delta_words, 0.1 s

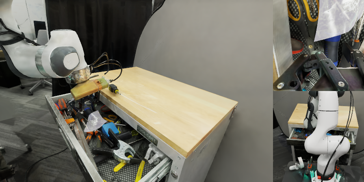R -191 352 522, 14 98 13, -71 19 -68, 42. Camera 265, 3 41 91, 100 -7 0

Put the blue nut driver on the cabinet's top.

R right 3 down 14 away 7 cw 2 open 1
